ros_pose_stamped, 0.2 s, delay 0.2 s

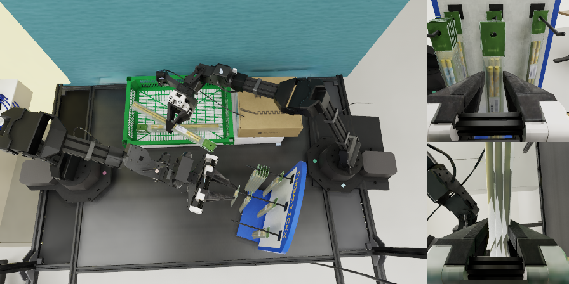R 75 119 231, -85 52 -13, 10 -8 -99, 15. L -131 -53 281, -32 -95 -1, -95 32 0, 21. Camera -251 1 1032, 33 -1 -95, -4 -100 0
right_pose: {position: {x: 0.0745, y: 0.1188, z: 0.2306}, orientation: {x: -0.658, y: -0.363, z: 0.327, w: 0.573}}
right_gripper: {position: 0.0150}
left_pose: {position: {x: -0.1312, y: -0.0528, z: 0.2813}, orientation: {x: 0.413, y: -0.578, z: 0.410, w: 0.571}}
left_gripper: {position: 0.0210}

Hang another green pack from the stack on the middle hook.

right_pose: {position: {x: 0.0745, y: 0.1188, z: 0.2307}, orientation: {x: -0.658, y: -0.363, z: 0.326, w: 0.574}}
right_gripper: {position: 0.0119}
left_pose: {position: {x: -0.1358, y: -0.0604, z: 0.2782}, orientation: {x: 0.409, y: -0.581, z: 0.412, w: 0.571}}
left_gripper: {position: 0.0000}
